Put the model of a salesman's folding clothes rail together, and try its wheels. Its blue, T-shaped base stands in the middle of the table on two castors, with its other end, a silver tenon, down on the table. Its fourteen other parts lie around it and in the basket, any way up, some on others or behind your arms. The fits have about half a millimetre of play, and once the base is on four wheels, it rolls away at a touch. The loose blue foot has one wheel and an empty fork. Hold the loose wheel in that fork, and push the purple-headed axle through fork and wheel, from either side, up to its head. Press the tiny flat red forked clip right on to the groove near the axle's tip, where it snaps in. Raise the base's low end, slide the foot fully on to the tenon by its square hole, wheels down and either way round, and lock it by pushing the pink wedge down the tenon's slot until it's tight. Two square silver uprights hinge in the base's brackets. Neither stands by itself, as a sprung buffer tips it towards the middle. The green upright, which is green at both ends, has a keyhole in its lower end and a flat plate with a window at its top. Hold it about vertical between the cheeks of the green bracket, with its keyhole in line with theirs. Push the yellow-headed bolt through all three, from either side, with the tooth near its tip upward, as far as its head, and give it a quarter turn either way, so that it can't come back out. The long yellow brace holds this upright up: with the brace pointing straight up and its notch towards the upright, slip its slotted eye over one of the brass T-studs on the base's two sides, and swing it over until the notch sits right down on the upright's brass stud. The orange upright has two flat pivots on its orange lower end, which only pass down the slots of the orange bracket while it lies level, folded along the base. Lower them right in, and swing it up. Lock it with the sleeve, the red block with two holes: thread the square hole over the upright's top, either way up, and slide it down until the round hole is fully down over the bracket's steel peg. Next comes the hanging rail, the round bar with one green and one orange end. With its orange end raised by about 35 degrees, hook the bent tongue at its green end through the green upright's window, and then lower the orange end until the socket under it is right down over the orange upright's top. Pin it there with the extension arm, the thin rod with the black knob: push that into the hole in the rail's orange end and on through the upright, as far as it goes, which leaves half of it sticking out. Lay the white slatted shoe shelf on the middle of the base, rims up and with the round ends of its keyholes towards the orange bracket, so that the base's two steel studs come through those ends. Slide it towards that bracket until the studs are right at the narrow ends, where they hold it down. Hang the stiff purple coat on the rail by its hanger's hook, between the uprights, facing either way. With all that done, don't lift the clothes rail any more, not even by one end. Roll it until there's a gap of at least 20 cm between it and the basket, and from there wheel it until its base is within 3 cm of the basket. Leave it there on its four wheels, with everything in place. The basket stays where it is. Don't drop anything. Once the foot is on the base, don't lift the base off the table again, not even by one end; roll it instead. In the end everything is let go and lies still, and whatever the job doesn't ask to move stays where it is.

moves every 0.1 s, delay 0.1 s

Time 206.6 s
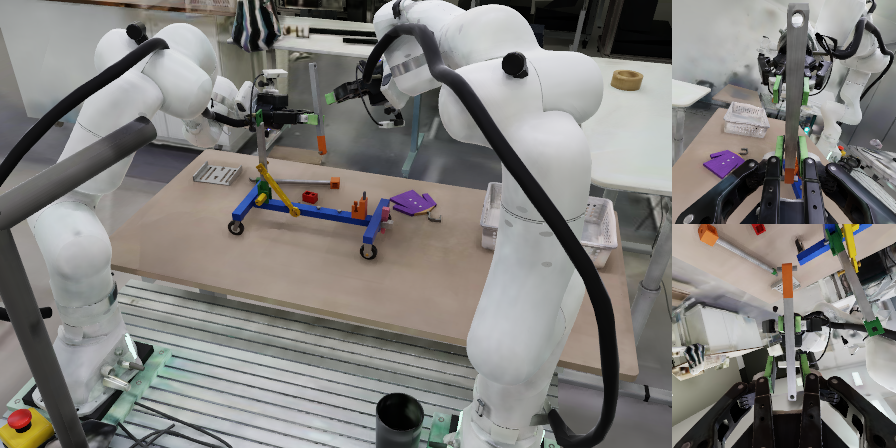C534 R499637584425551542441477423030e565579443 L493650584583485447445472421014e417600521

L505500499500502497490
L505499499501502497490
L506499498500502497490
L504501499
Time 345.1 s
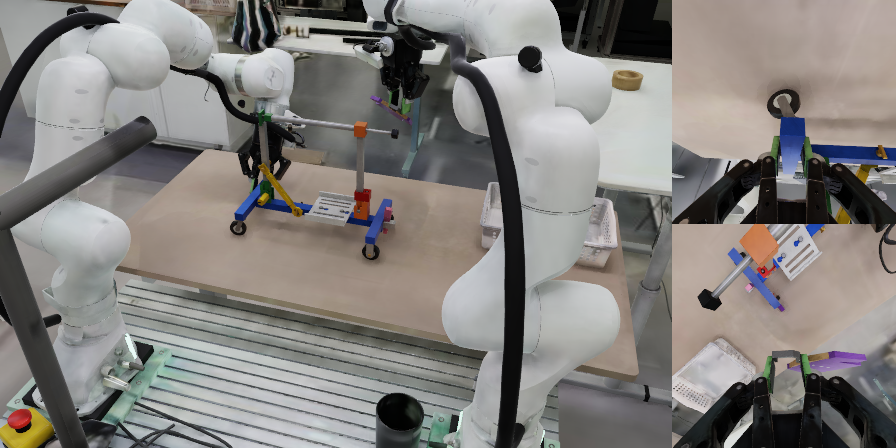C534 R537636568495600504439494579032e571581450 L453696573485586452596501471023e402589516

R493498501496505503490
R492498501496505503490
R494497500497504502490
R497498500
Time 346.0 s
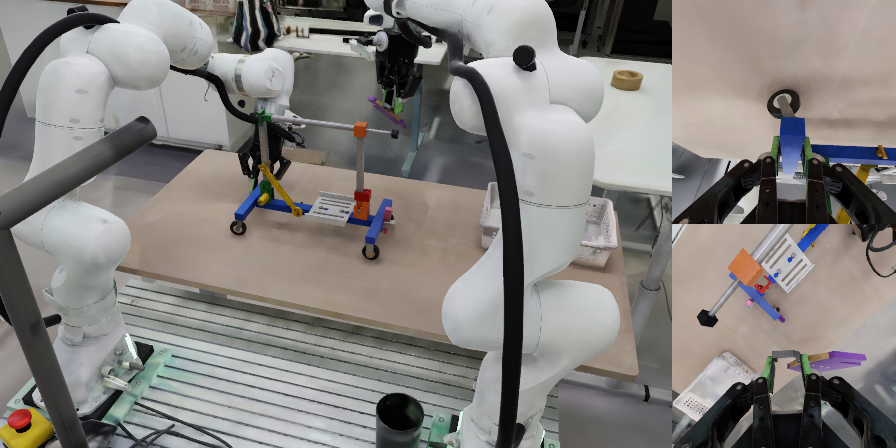C534 R534636568490600498445496584032e571583455 L453696573485586452596501471023e402589516

R492499500495506503490
R483499499490512507490
R478499502488513509490
R480499503489513509490
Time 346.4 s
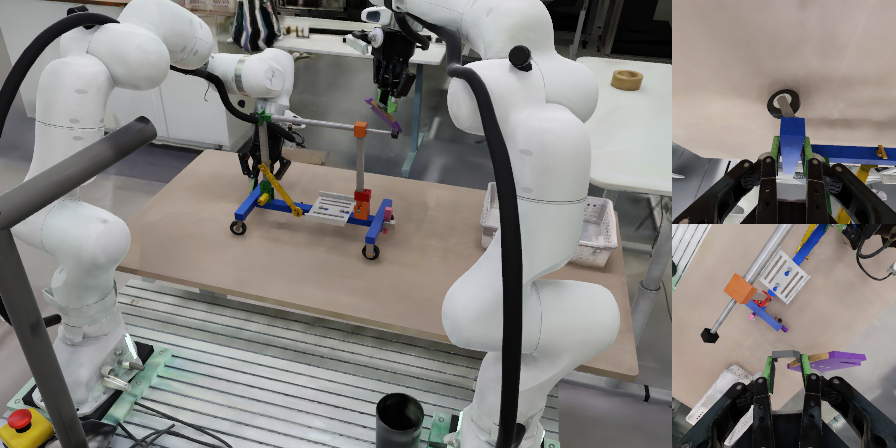C534 R529636567483598491455501590032e571586459 L453696573485586452596501471023e402589516

R479498500489513509490
R479498500489513509490
R480499501489513509490
R480499501489513509490
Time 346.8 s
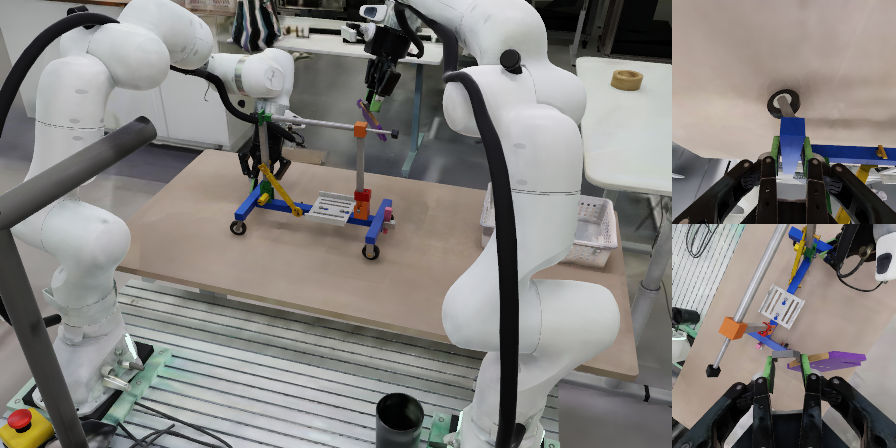C534 R520636567468593479473512596032e571591468 L453696573485586452596501471023e402589516

R480498500488513508490
R480498500488513508490
R480499501489513509490
R480499501489513509490
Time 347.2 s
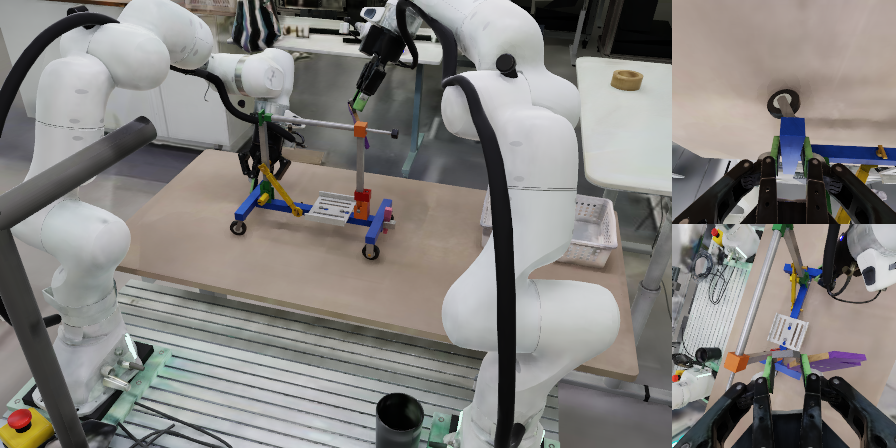C534 R512635567453583472490527596032e571595472 L453696573485586452596501471023e402589516

R479499500489513509490
R478499501489513509490
R479500501489514509490
R481499500489514509490
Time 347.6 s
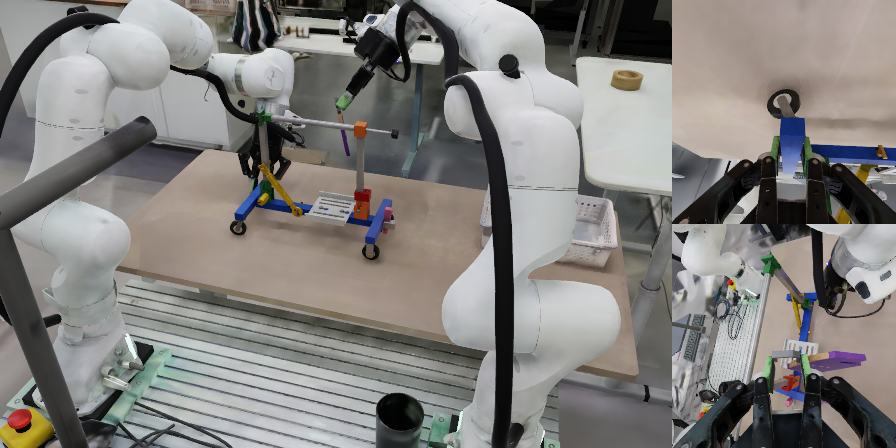C534 R503635568437571470504542590032e573595472 L453696573485586452596501471023e402589516

R480499499489514509490
R480499500489513509490
R480500500489513509490
R481499500490513508490
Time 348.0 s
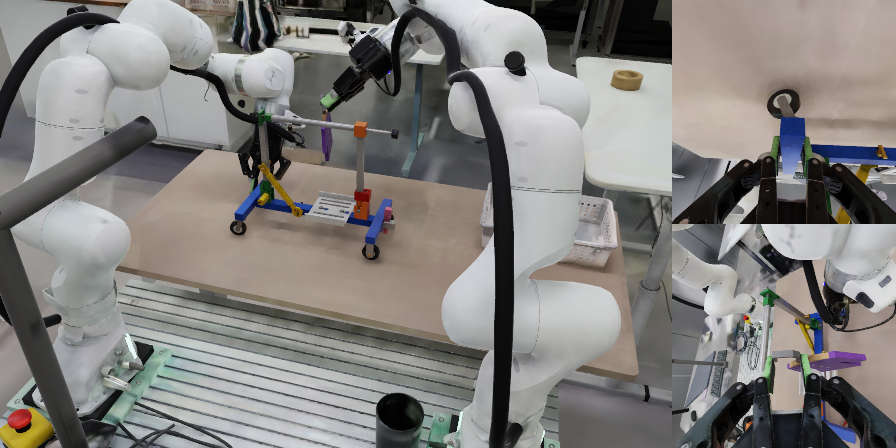C534 R494635568423557472515558580032e574593470 L453696573485586452596501471023e402589516

R489500499494508505490
R492500497495507504490
R492500497493508505490
R494503493496506503490
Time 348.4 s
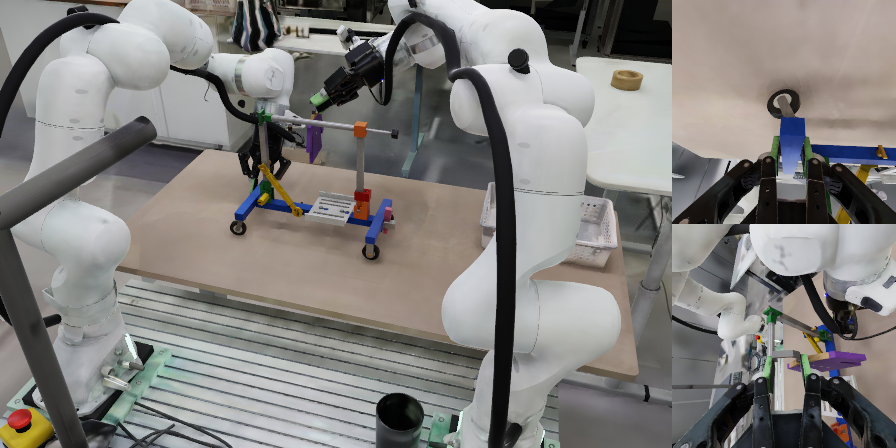C534 R489634567415548477520568570032e574590466 L453696573485586452596501471023e402589516

R496503491
R498501493
R499502494
R498504494
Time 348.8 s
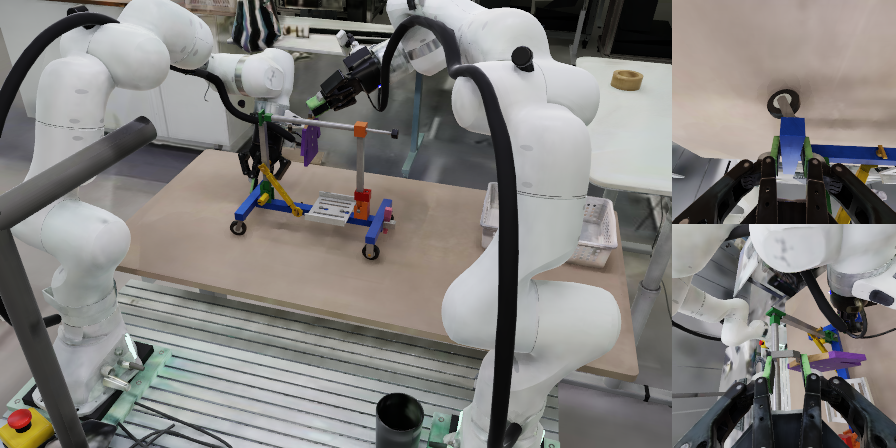C534 R487635564414546479521570568032e573588463 L453696573485586452596501471023e402589516

R498502493
R498501494
R500501498
hold
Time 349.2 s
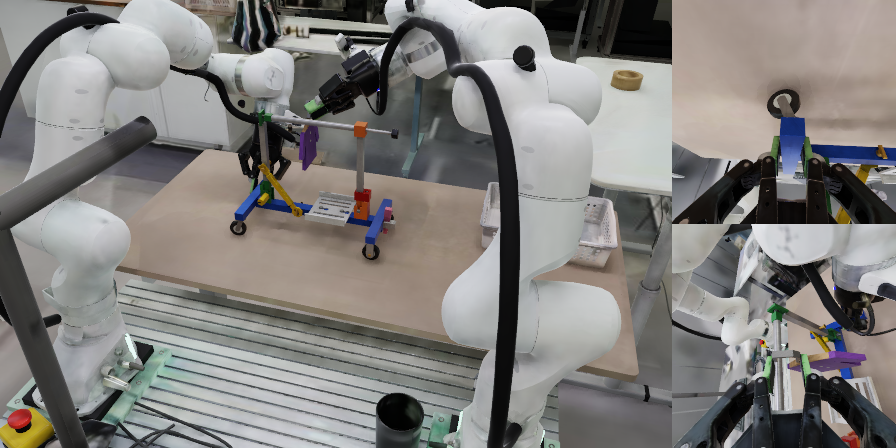C534 R487636562414546479521570568032e573586461 L453696573485586452596501471023e402589516

hold
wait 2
R498502495
R496503489
R495503485
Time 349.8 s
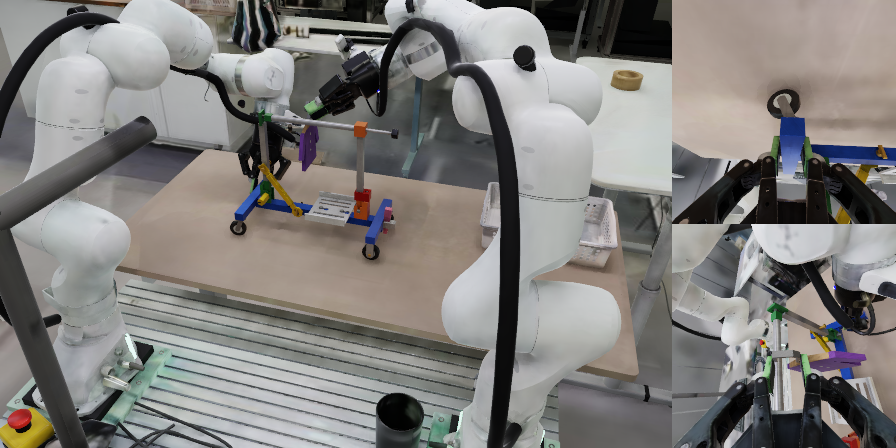C534 R486637561414546479521570568032e573586460 L453696573485586452596501471023e402589516

R496502486
R498501492
R498503494
R498504494
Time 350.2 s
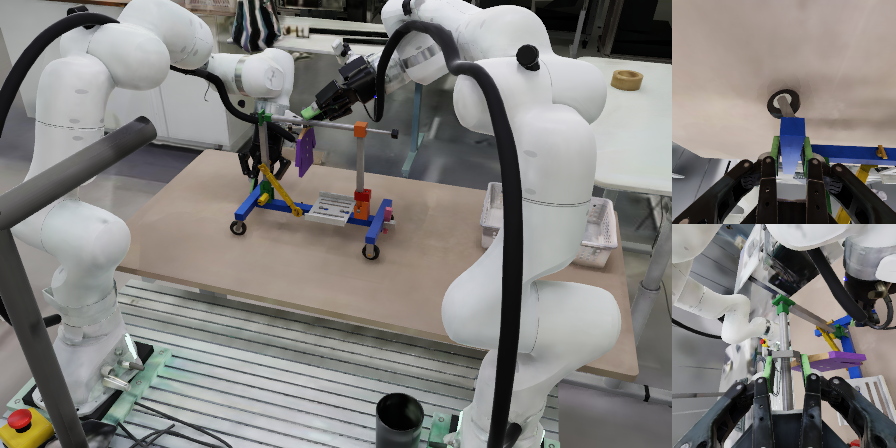C534 R485638556414546479521570568032e572584456 L453696573485586452596501471023e402589516

R498504493
R498504495
R499505496
R499504497
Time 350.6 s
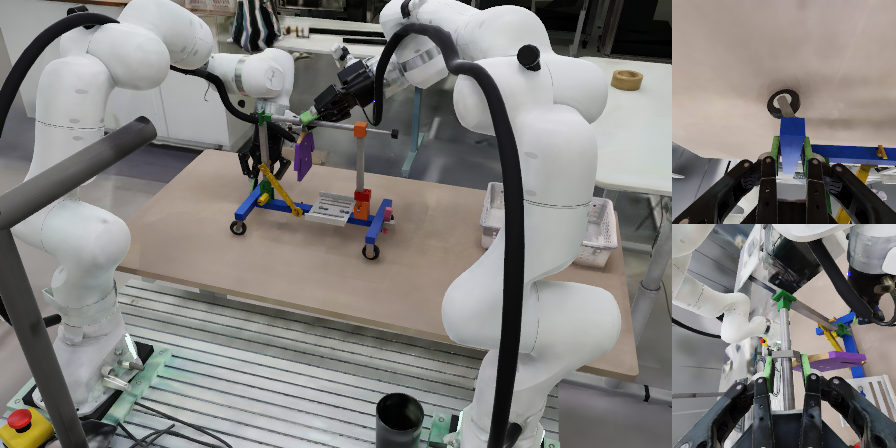C534 R484639554414546479521570568032e572583455 L453696573485586452596501471023e402589516

R500503499
R500503500
R500503500
hold
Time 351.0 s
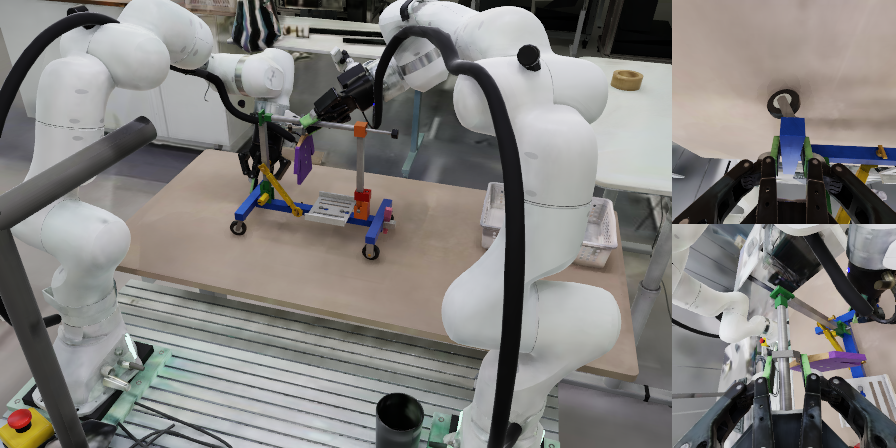C534 R484641553414546479521570568032e572583454 L453696573485586452596501471023e402589516

hold
hold
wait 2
R500500500500500501514
R500500500500500501506
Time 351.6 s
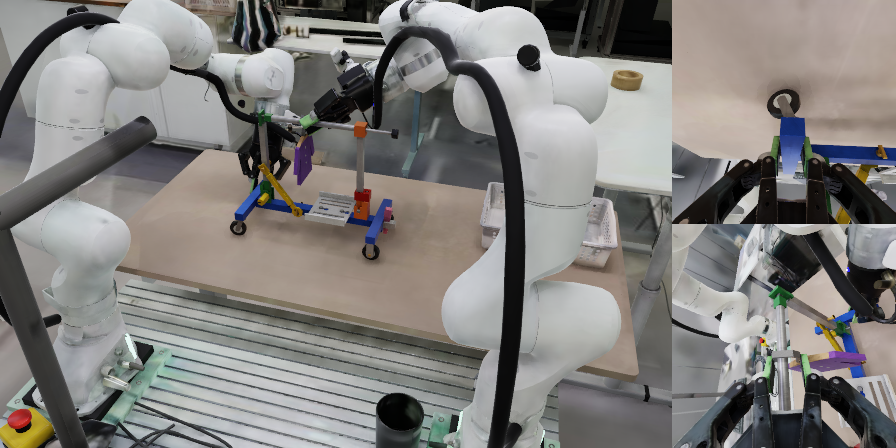C534 R484641554414546479521570568032e572583454 L453696573485586452596501471023e402589516

R500501500500500500506
hold
R511494502 L495501500
R522488504 L490501500500499500490
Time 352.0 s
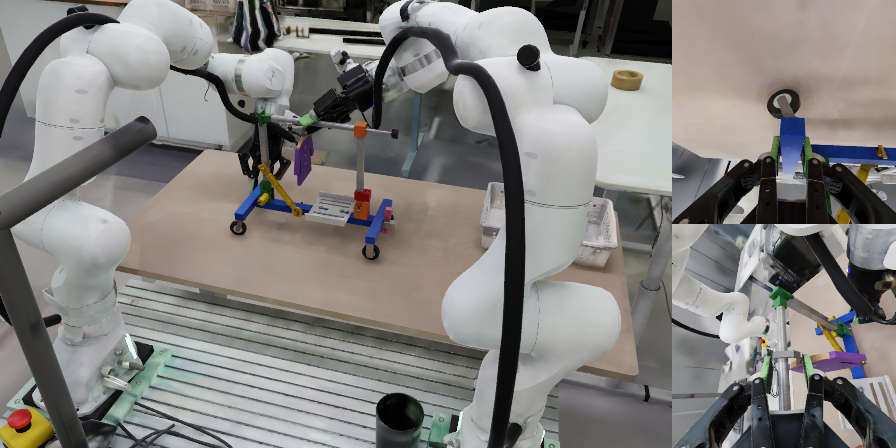C534 R484641554413546479521570568038e572583454 L453696573485586452596501471023e402588515

R523476498501500498500 L487502500
R515470491502500495500 L488502500
R507469488502501494500 L491502500
R510473485503501492500 L491502500500499500490
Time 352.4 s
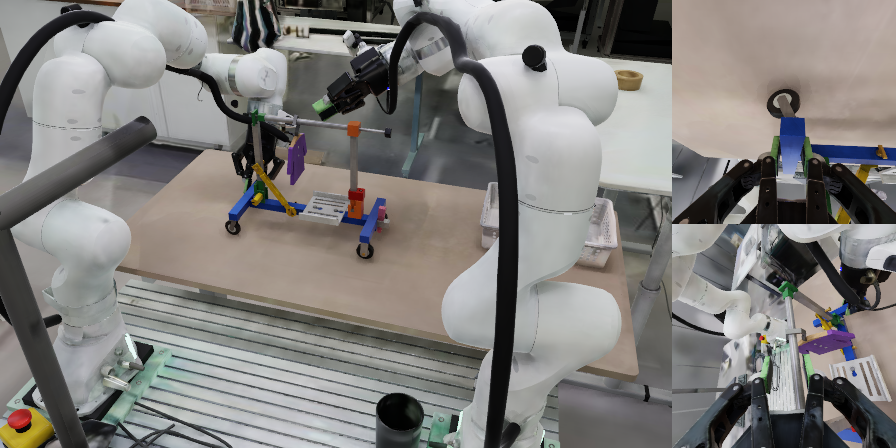C534 R492631553415550481524567570038e573581449 L449696573486586452596501472023e400587514

R513478482505501489500 L489502500
R510482482504501490500 L490502500
R510488478505502488500 L490502500
R514499477506502485500 L489502500500499500490
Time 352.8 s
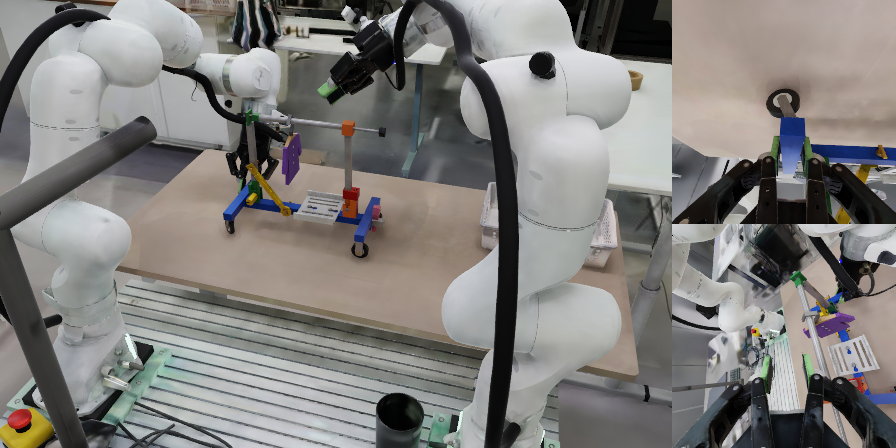C534 R496621546423562486534558574038e571577437 L446696573486586452596501473023e399586513

R516500474508502482500 L490502500
R514500472508502482500 L495502501
R515504475507503483500
R515505476507503484500
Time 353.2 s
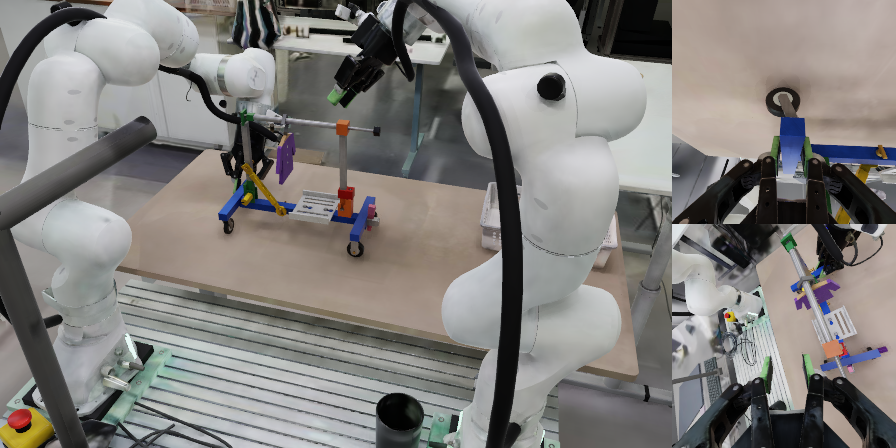C534 R503620535441580496548540578038e569575421 L443696573487586451597500474023e398586513

R515503474508502483500
R515502473508502482500
R515503475508503483500
R516503476508503483500
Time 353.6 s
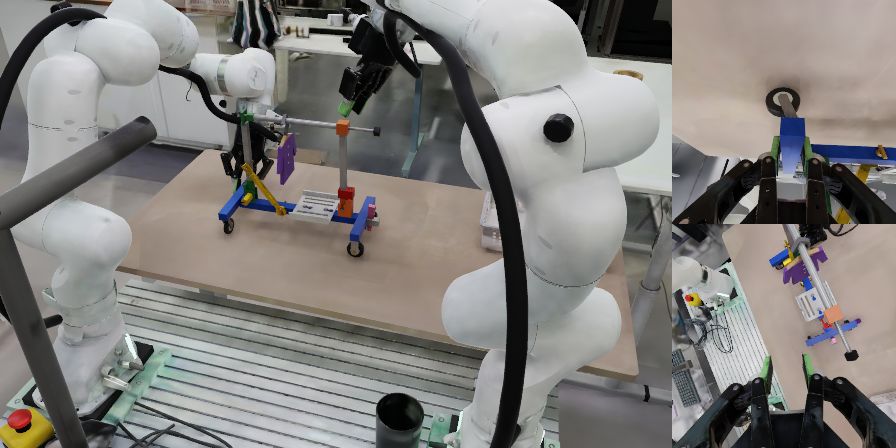C534 R509620524462592507558517580038e566577405 L443696573487586451597500474023e398586513

R517504475508502483500
R516503474507502483500
R516504475507503483500
R517506476507503482500
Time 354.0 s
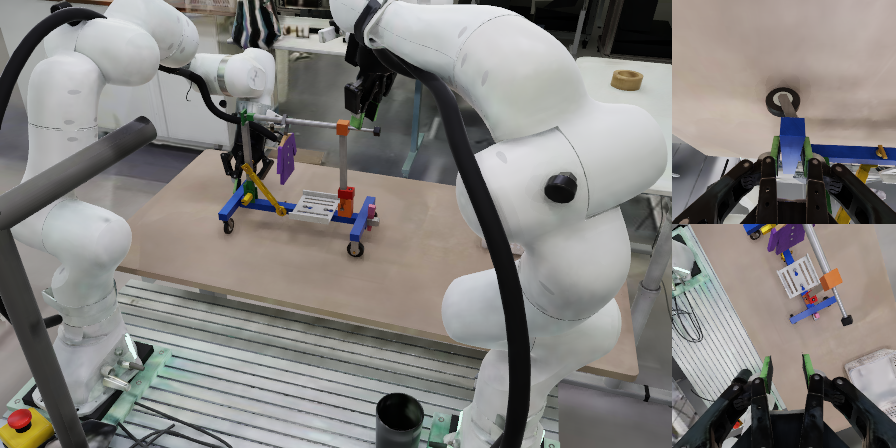C534 R515621514486597519561493579038e562581390 L443696573487586451597500474023e398586513

R516512475508502483500e495518465
R516516475508502483500e497520465
R514522478507502486500
R512526482505502488500
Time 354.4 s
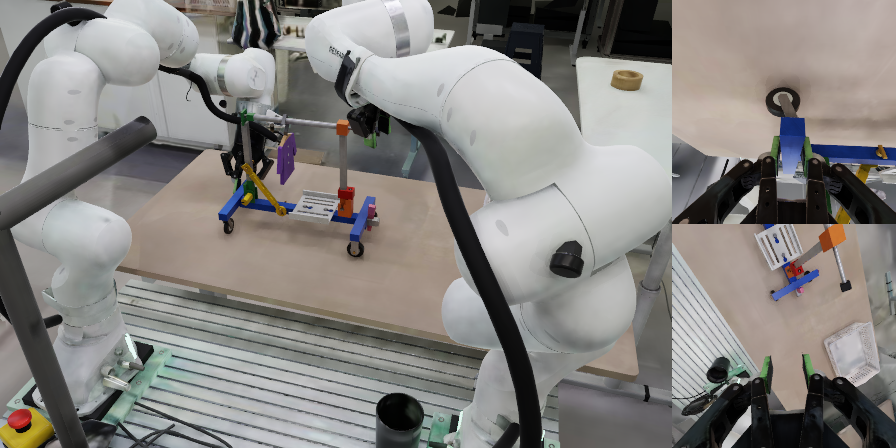C534 R522625503510595530559470575038e560588376 L443696573487586451597500474023e398586513

R510530488504501491500
R507531491503501493500
R505533493503501495500
R505533494502501497500
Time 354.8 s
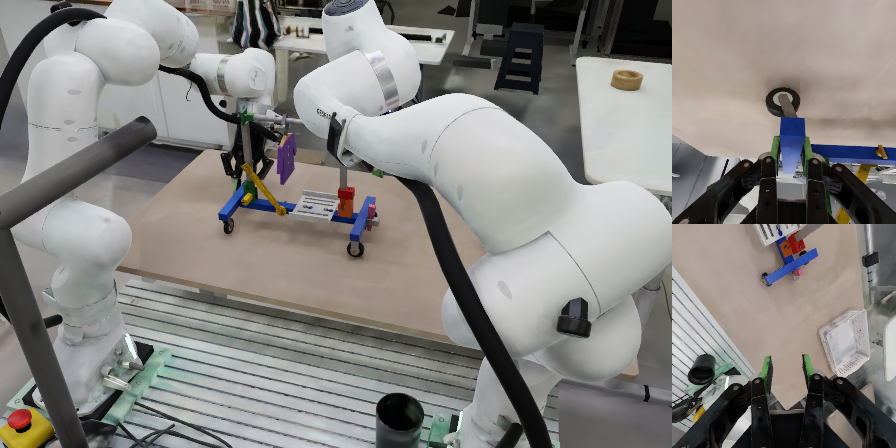C534 R525637498522591534556459572038e559595367 L443696573487586451597500474023e398586513

R503520497
R502517497501500499500
R502517497
R503523497501500498500
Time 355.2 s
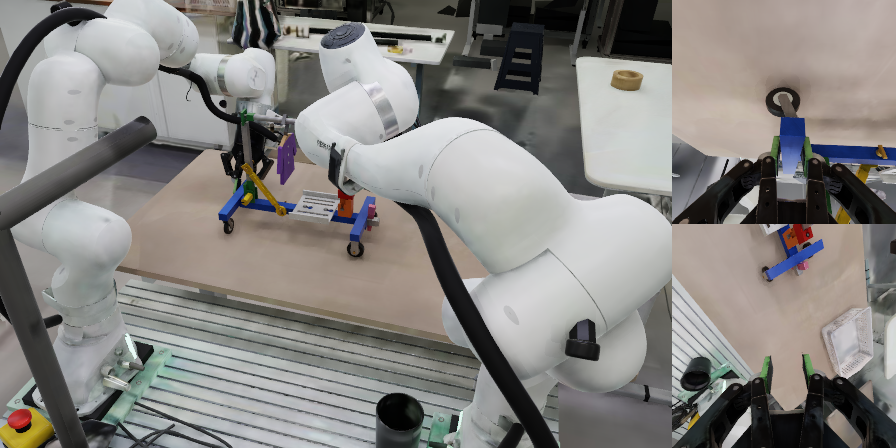C534 R526646496525590535555457572038e560598364 L443696573487586451597500474023e398586513

R501514498
R500510498501501499500
R501510499
R502511499501500499500e504500499
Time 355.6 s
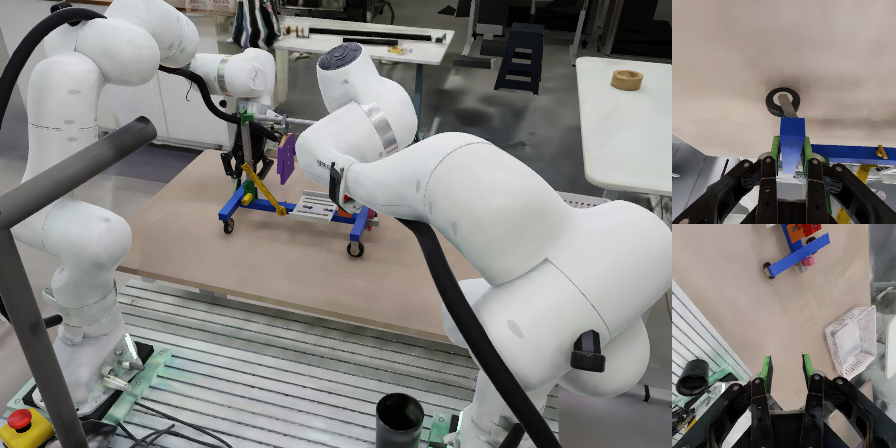C534 R527652495526589536554455571038e560599362 L443696573487586451597500474023e398586513

R502509499e504500499
R501508498
R502508499500500498500
R502508499
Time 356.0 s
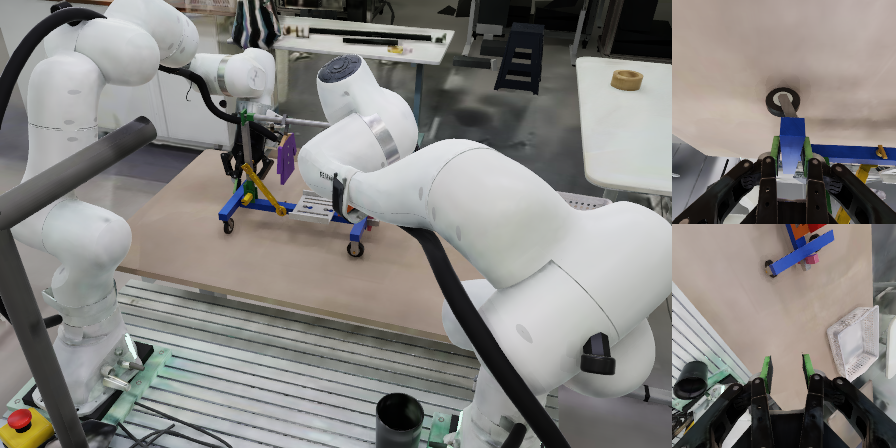C534 R527655495527589537554455571038e562599362 L443696573487586451597500474023e398586513

R501507499
R502504501
hold
hold
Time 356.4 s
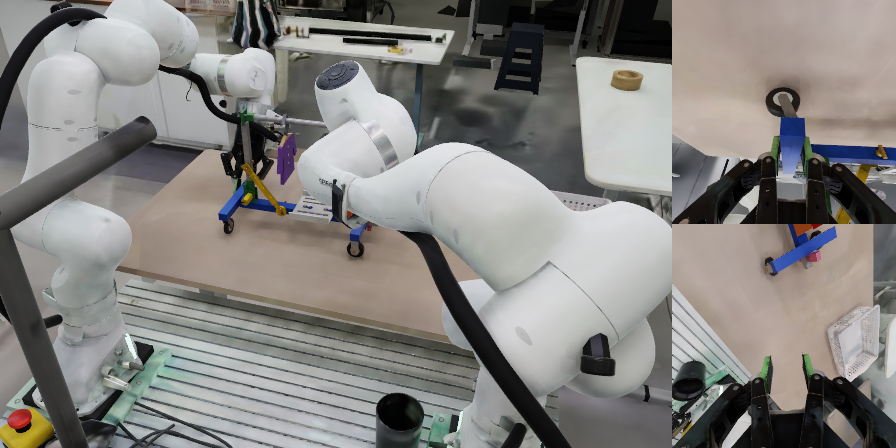C534 R527657495528589537553454571038e561599362 L443696573487586451597500474023e398586513

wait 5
L507502499
L513502496
L518502495
L517502495
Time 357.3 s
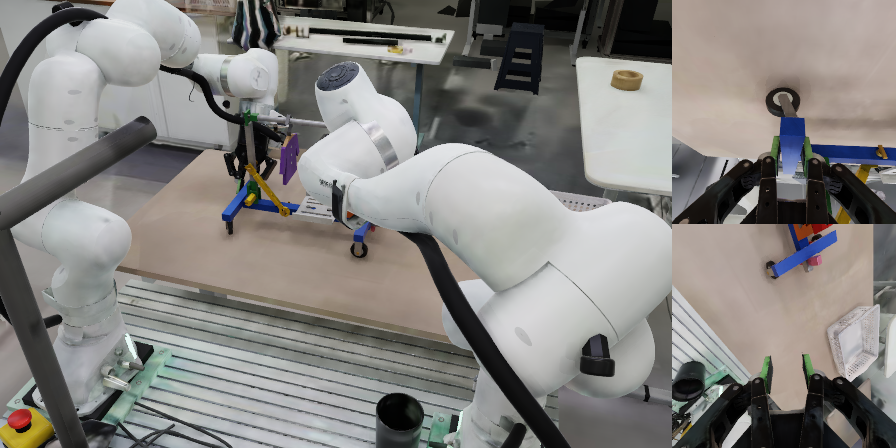C534 R528657495528589537553454571038e561599362 L446696572487586452597501474023e399586513

L514502496
L514501496
L515501495500499500490
L515501495
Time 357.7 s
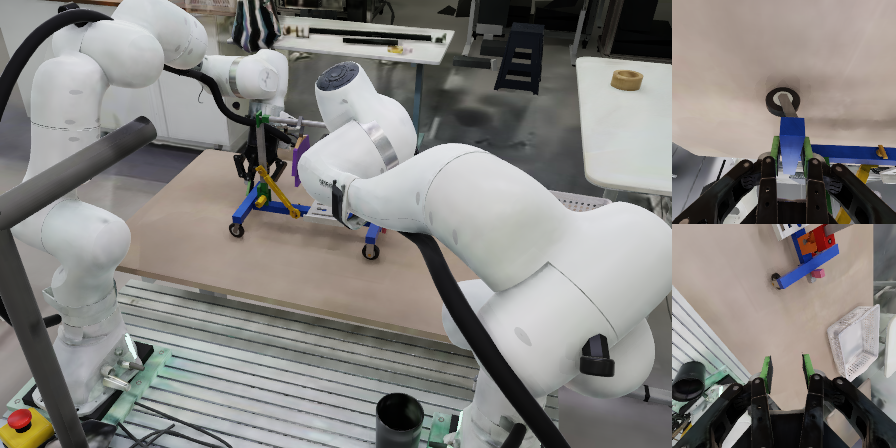C534 R528657495528589537553454571038e561599362 L452696570487587452597501474023e401587513

L515501495
L515501496
L516501496
L515501497
